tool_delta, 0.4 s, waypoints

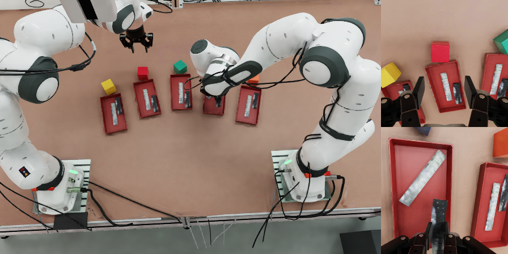R 125 1147 649, 28 96 -6, 95 -29 -11, 21. L -232 1015 819, -1 100 0, 100 1 3, 58. Camera 1214, 0 92 40, 100 0 0

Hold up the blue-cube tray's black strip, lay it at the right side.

R501496532501503501479 L500499500500500500501
